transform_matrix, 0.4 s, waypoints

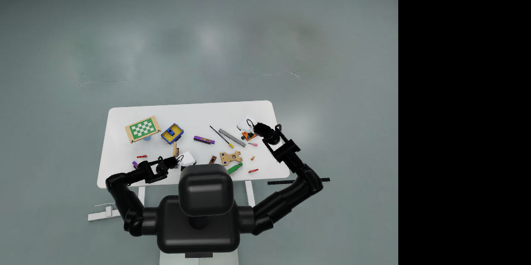R 458 -256 253, -10 14 -98, 81 58 0, 52, tips -45 113 187, -45 183 203, -49 123 148, -68 130 138, -88 137 128. L 341 49 25, -28 -22 -93, 62 -79 0, 36, tips 36 107 189, 39 180 200, 43 125 148, 65 130 140, 85 134 133. Camera -90 -7 1309, 47 0 -88, -1 -100 0
right matrix: -0.571 0.815 -0.104 0.458 0.803 0.580 0.139 -0.256 0.174 -0.004 -0.985 0.253; gripper: 0.052; thumb: -0.045 0.113 0.187; index: -0.045 0.183 0.203; middle: -0.049 0.123 0.148; ring: -0.068 0.130 0.138; little: -0.088 0.137 0.128
left matrix: 0.735 0.617 -0.281 0.341 0.576 -0.787 -0.221 0.049 -0.358 0.000 -0.934 0.025; gripper: 0.036; thumb: 0.036 0.107 0.189; index: 0.039 0.180 0.200; middle: 0.043 0.125 0.148; ring: 0.065 0.130 0.140; little: 0.085 0.134 0.133

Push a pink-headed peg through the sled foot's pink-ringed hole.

right matrix: -0.570 0.815 -0.104 0.458 0.803 0.580 0.139 -0.256 0.174 -0.004 -0.985 0.253; gripper: 0.051; thumb: -0.045 0.112 0.187; index: -0.044 0.183 0.203
left matrix: 0.734 0.619 -0.281 0.337 0.578 -0.786 -0.221 0.046 -0.358 -0.001 -0.934 0.012; gripper: 0.034; thumb: 0.036 0.106 0.189
